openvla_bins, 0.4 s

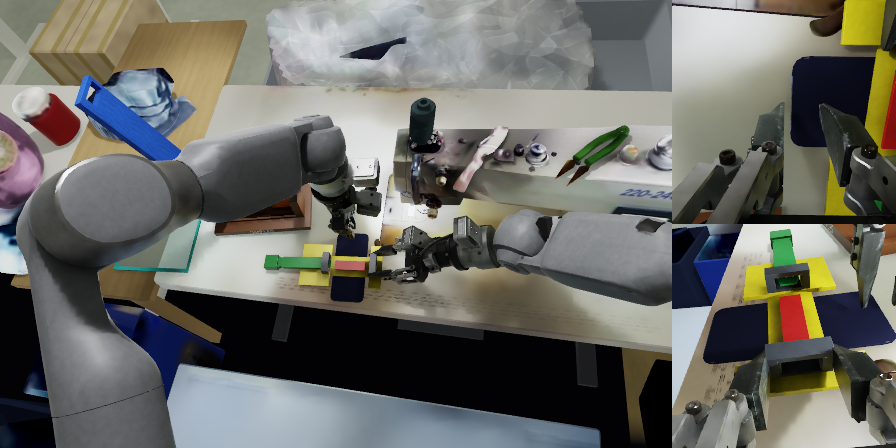R 75 82 910, -79 18 58, 11 -90 43, 42. L 34 16 945, 24 45 86, -11 89 -43, 24. Camera 870, -16 -44 -88

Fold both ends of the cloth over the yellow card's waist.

128 128 128 128 128 128 0 129 130 132 128 128 128 68
